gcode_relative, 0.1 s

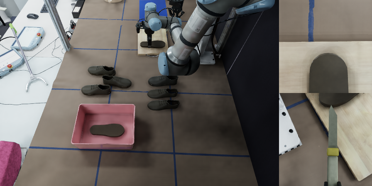R 153 -251 102, 12 23 -97, 88 -47 0, 17. L 352 -41 34, -1 0 -100, 4 -100 0, 82. Camera 382 1123 1031, 2 -57 -82, -100 -3 -1

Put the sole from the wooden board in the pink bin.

T1 G91 G1 X0.0 Y0.0 Z0.0 A0.0 B0.0 C0.0 S0.3
T2 G91 G1 X0.0 Y0.0 Z0.0 A0.0 B0.0 C0.0 S42.2
